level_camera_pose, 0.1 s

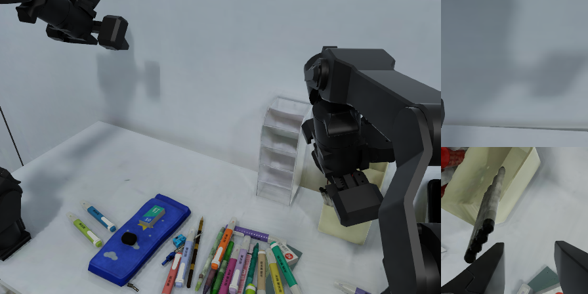R 195 378 436, 28 92 26, 14 23 -96, 25. L -249 247 777, 36 63 69, 89 -2 -45, 86. Camera 536, 0 56 83, 100 0 0
R549595359528592526514523404025 L438562444536563569589498455086

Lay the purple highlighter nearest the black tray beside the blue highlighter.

R554596352531592524497526404025
